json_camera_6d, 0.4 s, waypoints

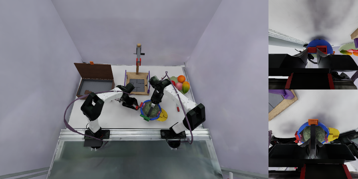R 162 100 890, 2 38 92, 89 41 -19, 18. L 13 152 937, 39 63 67, 45 -77 45, 33. Camera 973, 2 -50 -87
{"right": {"position": [0.162, 0.100, 0.890], "rotation": [0.455, -0.826, 0.332, 0.890, 0.413, -0.191], "gripper": 0.018}, "left": {"position": [0.013, 0.152, 0.937], "rotation": [-0.801, -0.125, 0.586, 0.451, -0.768, 0.454], "gripper": 0.033}}

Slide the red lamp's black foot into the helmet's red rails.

{"right": {"position": [0.162, 0.100, 0.890], "rotation": [0.455, -0.826, 0.332, 0.890, 0.414, -0.191], "gripper": 0.000}, "left": {"position": [0.015, 0.147, 0.940], "rotation": [-0.799, -0.127, 0.587, 0.454, -0.768, 0.452], "gripper": 0.000}}
